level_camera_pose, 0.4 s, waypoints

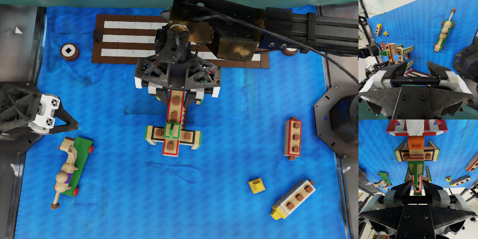R -4 498 145, -3 97 -26, 99 0 -12, 31. L -223 447 82, 43 90 -12, -90 44 6, 59. Camera 678, 0 98 20, 100 0 0
R499624286497597474599500488031 L444612270543590488410544506059

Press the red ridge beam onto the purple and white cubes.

R499624287497597474599500488046 L444615276543590491410543494050
